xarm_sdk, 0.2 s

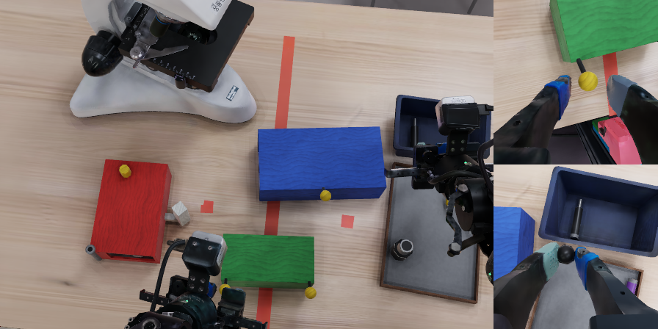R 381 -218 95, 63 9 -77, 15 -99 1, 16. L 155 53 72, 42 -28 -86, -17 -96 22, 31. Camera 37 13 890, 35 3 -94, 9 -100 0
right.set_servo_cartesian([381.2, -217.9, 94.7, 179.6, -39.8, 8.8])
right.set_gripper_position(149)
left.set_servo_cartesian([154.9, 53.1, 72.1, 165.5, -26.8, -3.5])
left.set_gripper_position(281)

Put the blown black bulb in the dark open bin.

right.set_servo_cartesian([409.8, -233.1, 95.3, 180.3, -40.4, 2.1])
right.set_gripper_position(2)
left.set_servo_cartesian([162.3, 53.1, 77.2, 165.0, -29.1, -3.0])
left.set_gripper_position(292)
